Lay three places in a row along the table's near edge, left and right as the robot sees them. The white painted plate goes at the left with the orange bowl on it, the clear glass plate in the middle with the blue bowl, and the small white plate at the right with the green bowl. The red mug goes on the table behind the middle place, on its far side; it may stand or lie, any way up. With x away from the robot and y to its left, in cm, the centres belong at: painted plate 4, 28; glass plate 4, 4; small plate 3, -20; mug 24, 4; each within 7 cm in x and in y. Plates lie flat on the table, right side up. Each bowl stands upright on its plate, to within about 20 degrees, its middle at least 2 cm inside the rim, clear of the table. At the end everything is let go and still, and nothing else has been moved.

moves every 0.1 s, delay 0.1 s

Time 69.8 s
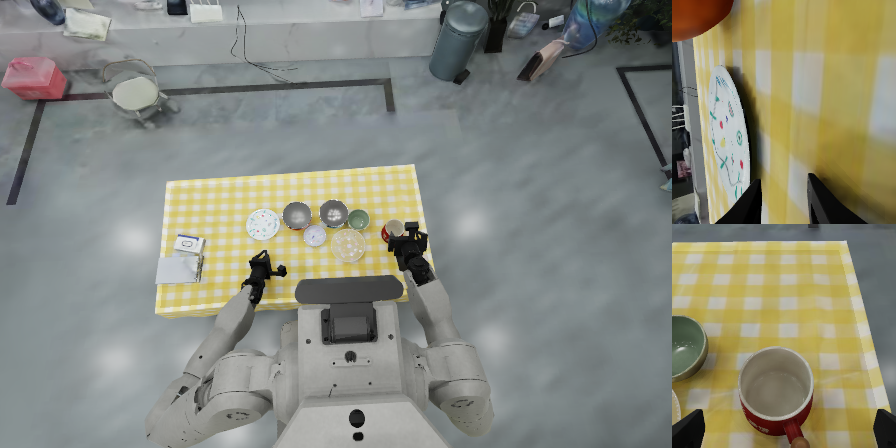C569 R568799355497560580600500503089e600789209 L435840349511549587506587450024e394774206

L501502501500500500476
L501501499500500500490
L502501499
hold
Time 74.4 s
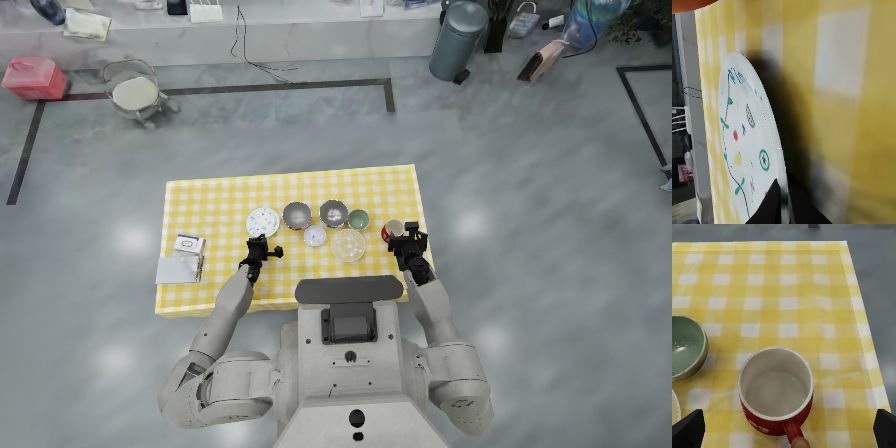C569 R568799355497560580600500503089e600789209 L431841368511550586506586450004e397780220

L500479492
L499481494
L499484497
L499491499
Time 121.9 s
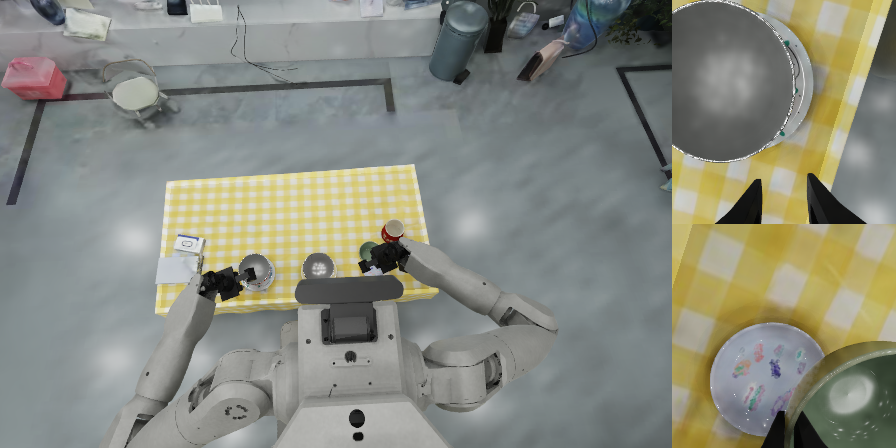C569 R544827327471596500461488591005e645760264 L419813310522596516532509406024e379754197

R504522476
R502521489
R501518497
R500513501
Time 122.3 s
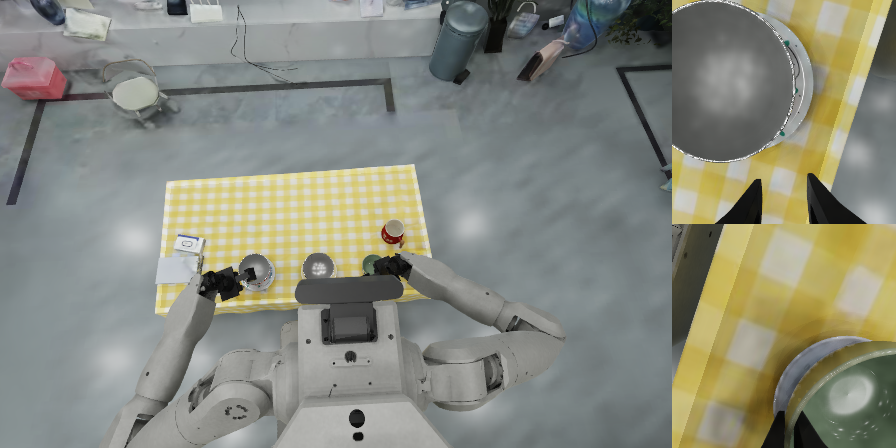C569 R547834320473596499461490592005e648759259 L419813310522596516532509406024e379754197

R497509500
R497505499500500500521
R498502500500500500521
R498502500500500500516
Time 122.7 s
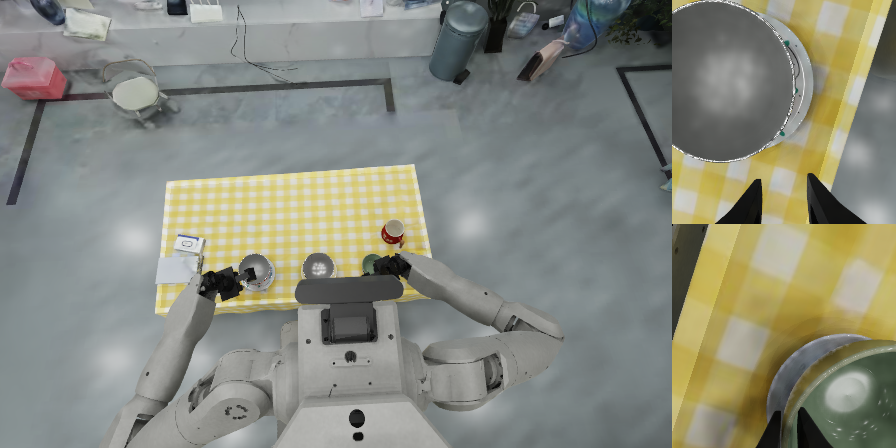C569 R546835321472596500461489591023e647759259 L419813310522596516532509406024e379754197

R499502499
R498502499
R499502498
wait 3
R502493500
R504486500
R509471502500501500500
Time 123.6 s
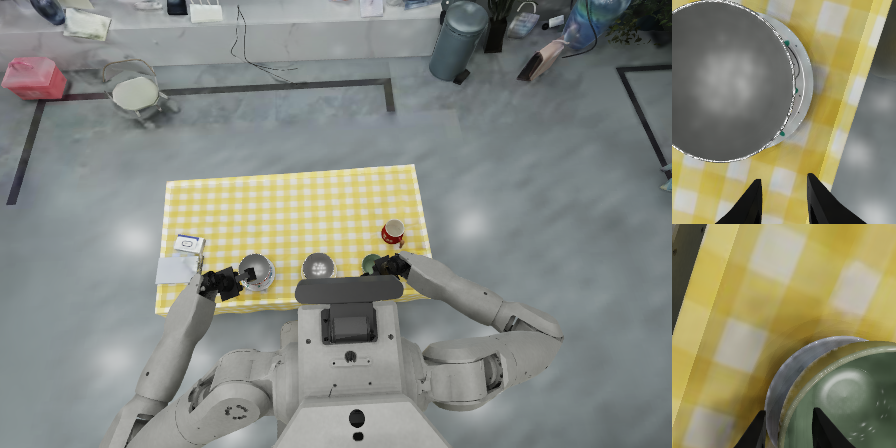C569 R545834321471596500461489591024e648758259 L419813310522596516532509406024e379754197

R514460506500503500500
R516463523499515501500
R513473534497525503500
R511483537496529504505
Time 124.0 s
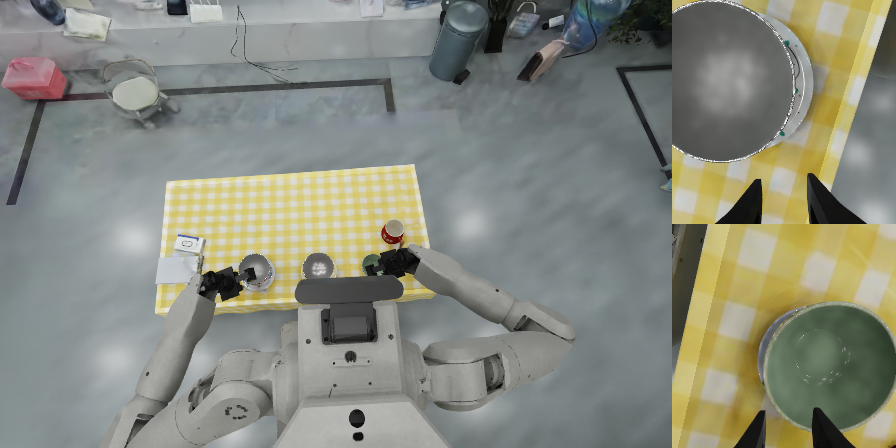C569 R551819330470595504480490597024e650755259 L419813310522596516532509406024e379754197

R507487534496529506505
R512492531495529506505
R516497529494529505500
R520501527494526505500
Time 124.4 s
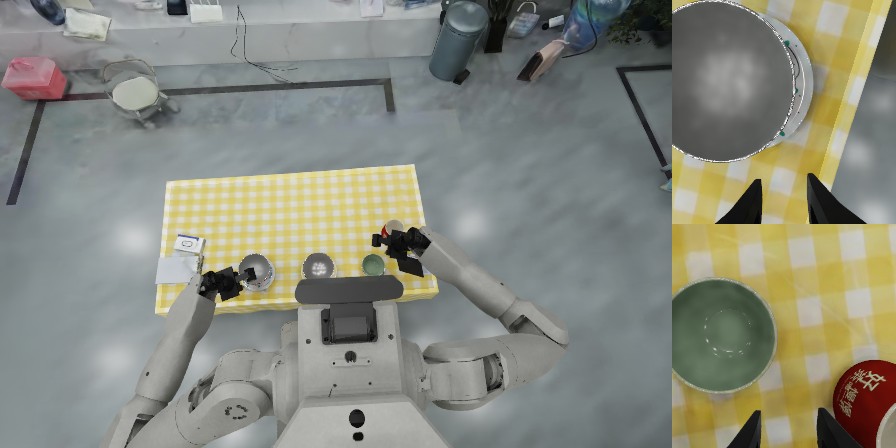C569 R556814345467594513523495597030e647759259 L419813310522596516532509406024e379754197

R521502526496524505500
R519504520496519504500
R517505513496516502500
R517500511495513501500e535443532
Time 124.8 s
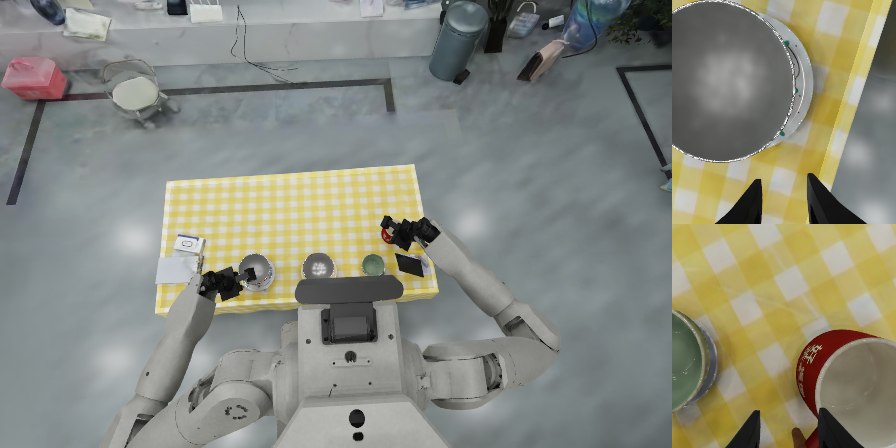C569 R559816352463592516545502590030e646761258 L419813310522596516532509406024e379754197

R529491523499515499500e528451526
R529490523501512498500e520464518
R520494513500507498500e512478509
R508496505
